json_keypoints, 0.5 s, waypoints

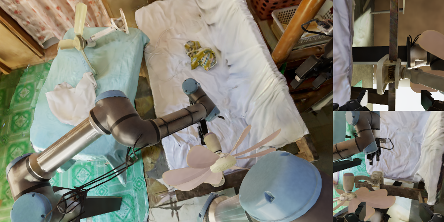R 469 -448 477, -30 24 -92, 32 -89 -33, 87. L 363 -212 45, -95 -26 -14, -14 -2 99, 88. Camera 114 -103 1026, 38 10 -92, 13 -99 -5
{"right": {"points": [505.4, -477.0, 588.0, 452.0, -400.7, 495.2, 486.1, -496.1, 459.3]}, "left": {"points": [477.3, -180.2, 62.3, 355.2, -212.6, 98.6, 370.3, -210.6, -7.8]}}

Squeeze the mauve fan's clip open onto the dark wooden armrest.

{"right": {"points": [505.4, -477.2, 587.9, 452.0, -400.8, 495.1, 486.1, -496.3, 459.2]}, "left": {"points": [478.5, -180.7, 63.4, 356.3, -213.1, 99.8, 371.5, -211.3, -6.7]}}
